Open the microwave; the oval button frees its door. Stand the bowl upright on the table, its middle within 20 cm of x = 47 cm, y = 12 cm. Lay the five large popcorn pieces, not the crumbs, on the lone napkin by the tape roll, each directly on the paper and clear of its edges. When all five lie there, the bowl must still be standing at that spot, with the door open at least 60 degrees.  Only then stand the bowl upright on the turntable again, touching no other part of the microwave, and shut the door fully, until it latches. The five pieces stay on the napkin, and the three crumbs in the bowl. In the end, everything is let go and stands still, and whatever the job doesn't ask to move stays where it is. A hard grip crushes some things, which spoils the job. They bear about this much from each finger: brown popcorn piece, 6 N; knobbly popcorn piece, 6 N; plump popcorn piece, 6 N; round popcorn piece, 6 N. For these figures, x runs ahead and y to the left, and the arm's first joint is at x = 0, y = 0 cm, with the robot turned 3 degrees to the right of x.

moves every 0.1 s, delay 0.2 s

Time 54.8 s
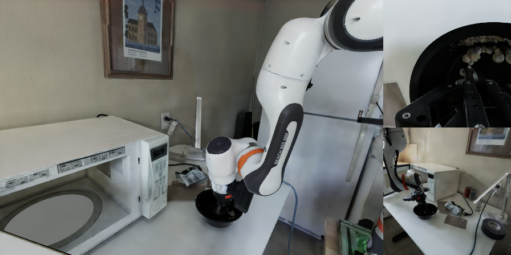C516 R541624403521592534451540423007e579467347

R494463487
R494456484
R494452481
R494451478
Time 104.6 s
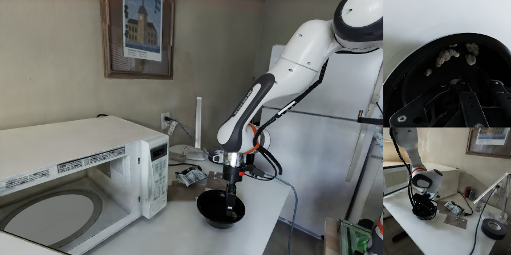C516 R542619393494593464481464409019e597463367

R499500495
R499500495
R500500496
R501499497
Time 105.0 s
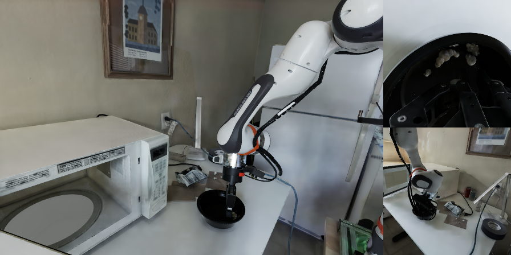C516 R542619392493593464482464409019e597464368

R502499499
R502498501
R502498501
R502497501
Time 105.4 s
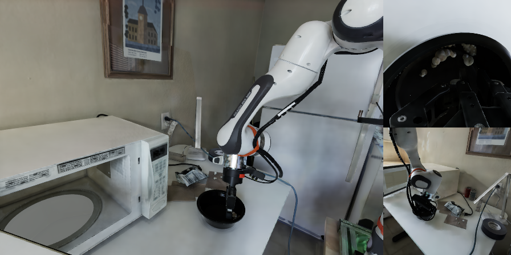C516 R542620391493593464483463409019e596464367

R501497501
R500497500
R500498499
hold
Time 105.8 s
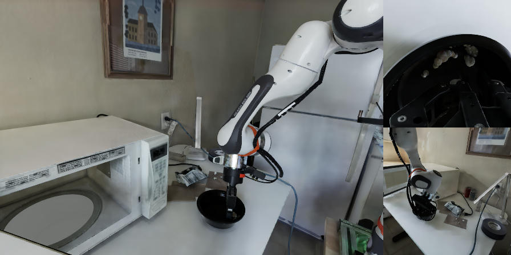C516 R542619392493593465483464408019e597463367

hold
hold
hold
hold
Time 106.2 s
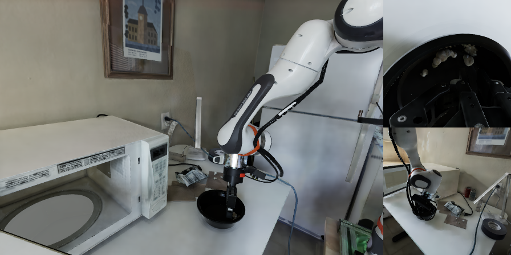C516 R542619391493593465483464408019e597463367

R500504499
R500507497
R500508497
R499510497
R498512498
R498512499
R497514499
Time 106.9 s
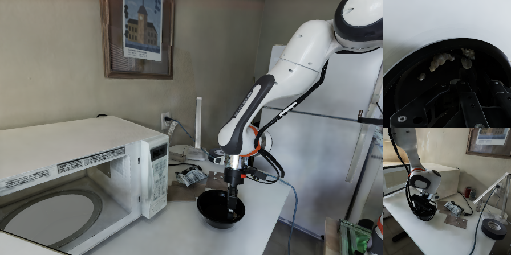C516 R543620390493593464482463409019e596463367

R497515499
R496514499
R496513499
R495512499
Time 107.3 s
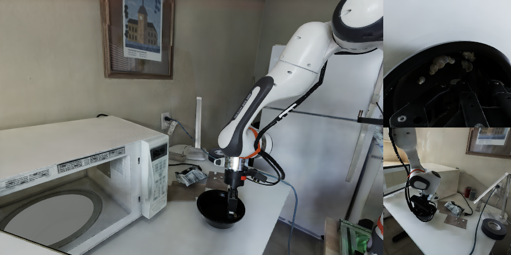C516 R543621390493593464482464409019e596464367

R495510500
R495509500
R495508501
R495508501
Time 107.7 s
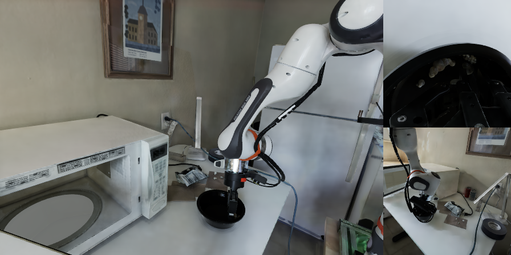C516 R543623389494593464482464409019e595465368

R495507500
R496505501
R497503502
R498502502
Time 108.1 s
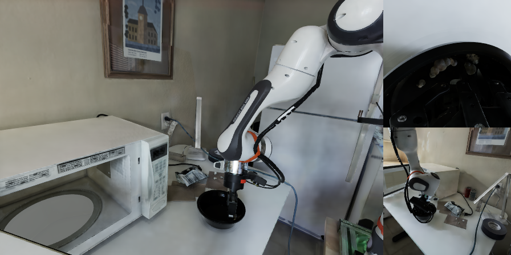C516 R542624389493593465482464408019e594465369

R499502502
R499502501
R500502501
R500502501
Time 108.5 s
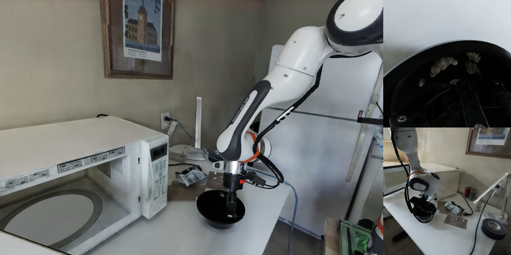C516 R542624389493593465483464408019e594465369

R500502501
R500501500
R501500499
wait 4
R501500499500500499493
R501500499500500499493
R501500499500500499495
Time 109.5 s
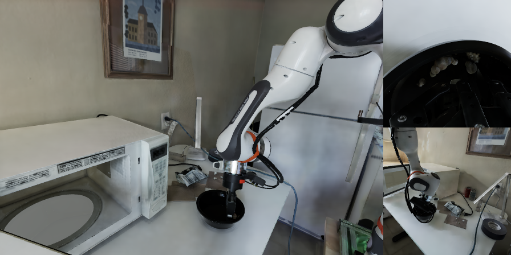C516 R542624389493593465483464408018e594466369

hold
hold
hold
hold
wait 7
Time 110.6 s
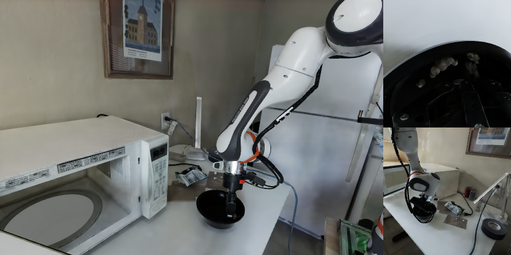C516 R542624389493593465483464408012e594466369

hold
hold
R501491503
R502483506
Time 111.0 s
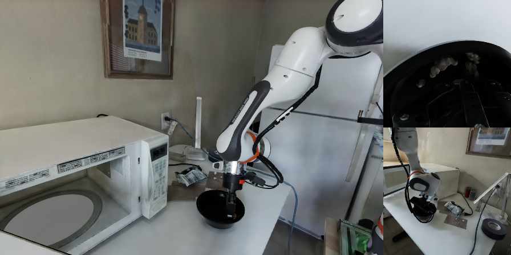C516 R542624389494593465482464408012e594465369

R502470512
R502458517
R502447521
R502440524
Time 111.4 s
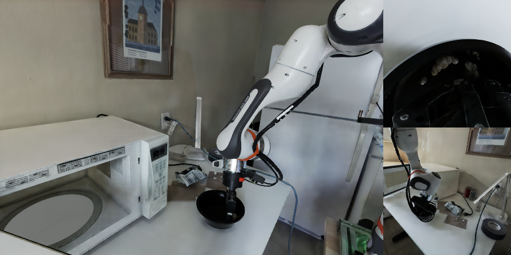C516 R542620391494593464482464409012e596464367

R503453517
R503469510
R504485503
R504494500
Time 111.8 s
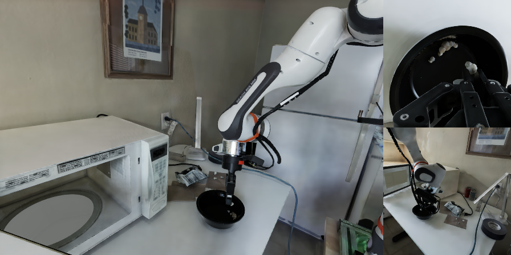C516 R541607397494593465482464408012e601459362

R505498500
R504498500
R504498500
R503498500
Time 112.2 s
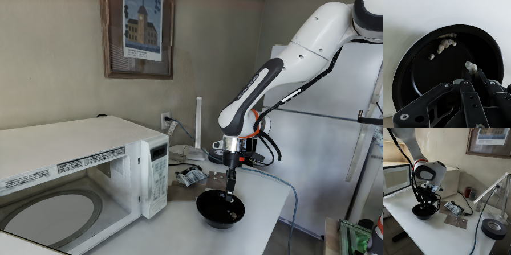C516 R542606397494593465482464408012e602459361

R502497499
R501497499
R500497499
R500498499
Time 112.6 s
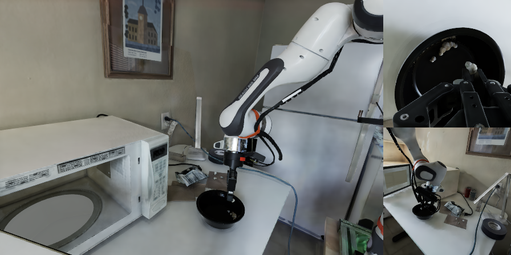C516 R542606397494593465481464409012e602458361

hold
hold
hold
hold
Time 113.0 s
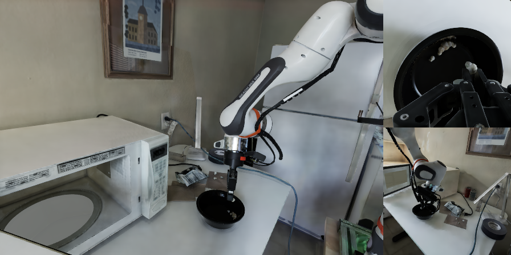C516 R542605397494593465482464408012e603458360

hold
R499500515501502500500
R499501530503506499500
R499501530503506499500
R497502539503508499500
R496504545504510498500
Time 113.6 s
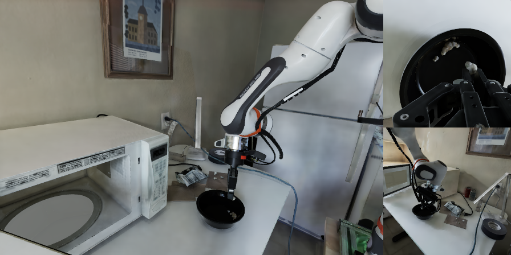C516 R543605401493594466480466408012e603458361

R495506551504511497500
R494508543503509497500
R493511544503510497500
R493513547503511497500
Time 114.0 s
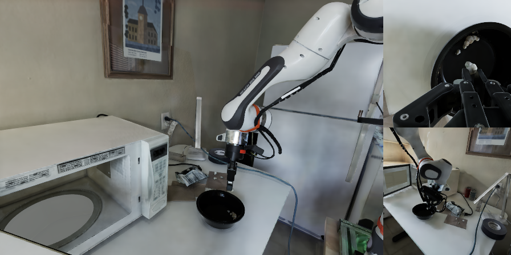C516 R544603413491595471473470409012e603459364

R493514552504512497500
R494514544503510497500
R494516546504510497500
R494518548504511497500
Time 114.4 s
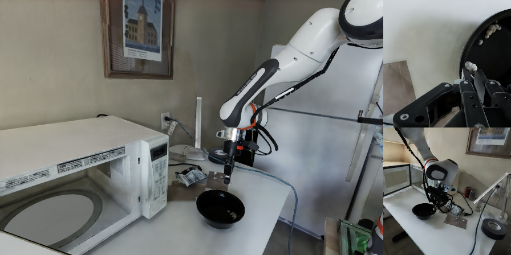C516 R544603424490596475465473410012e602462368

R493519554505512496500
R493518545504510497500
R493519547504510497500
R493520549505511497500
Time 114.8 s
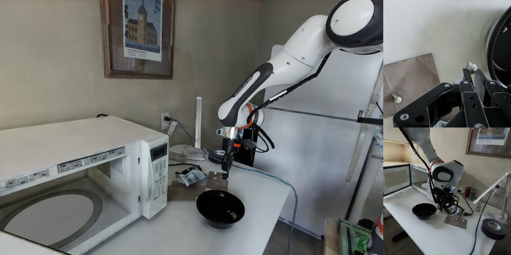C516 R544605436490597479457477413012e600465373

R494521555505512497500
R494520545504510497500
R494528543504510497500
R494535542504510497500
